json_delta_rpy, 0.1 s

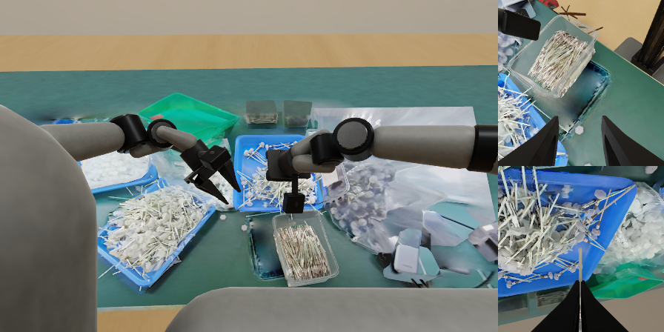R 491 -2 156, 45 30 -84, -20 95 24, 1. L 399 102 187, -41 -62 -67, -72 67 -18, 36. Base. Camera 64 61 621, 70 0 -72, 0 -100 0

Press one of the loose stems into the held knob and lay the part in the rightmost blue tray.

{"right": {"position": {"x": 10.7, "y": 2.7, "z": -0.2}, "rotation": {"roll": 1.5, "pitch": 1.2, "yaw": -3.7}, "grip": 0.00}, "left": {"position": {"x": 1.3, "y": 2.3, "z": -5.0}, "rotation": {"roll": 1.3, "pitch": -2.3, "yaw": -2.7}}}
